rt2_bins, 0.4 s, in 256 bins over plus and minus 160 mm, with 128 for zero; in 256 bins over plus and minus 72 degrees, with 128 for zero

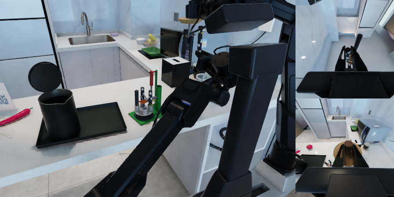R 370 -118 462, 98 -7 -18, -7 -100 1, 22. L 333 -152 319, 98 2 21, -2 100 -1, 16. Camera -278 333 533, 80 -34 -49, -39 -92 0

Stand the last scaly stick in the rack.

0 128 127 128 128 128 128 255 113 128 131 130 127 128 255
